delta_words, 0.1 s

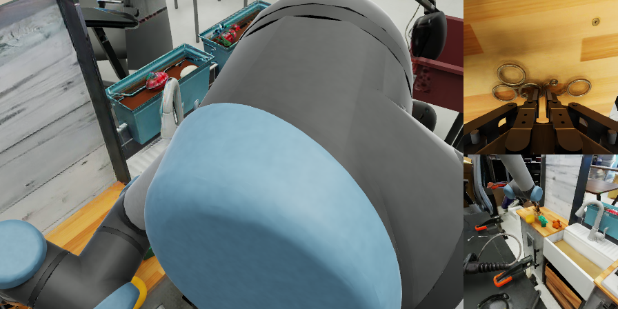R -344 671 310, -31 91 25, -73 -6 -68, 8. Camera 807, 0 72 69, 100 0 0

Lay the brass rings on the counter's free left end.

R right 1 up 1 away 2 tipaway 0 close 8
